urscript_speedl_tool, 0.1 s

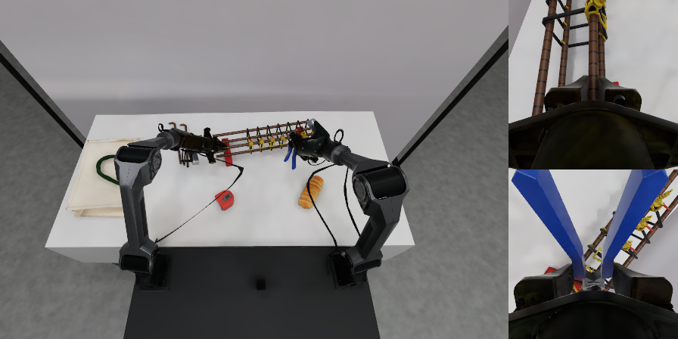R 165 830 589, -29 78 55, -71 -56 43, 43. L -117 894 628, 66 68 32, 19 26 -95, 12. Camera 1003, 1 86 51, 100 -1 0

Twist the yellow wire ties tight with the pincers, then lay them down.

speedl(in_tool([0.002, 0.025, -0.001, -0.15, -0.02, 0.74]), a=5) # right
rq_move(255) # right
speedl(in_tool([0.000, 0.000, 0.000, 0.00, 0.00, 0.00]), a=5) # left
rq_move(255) # left
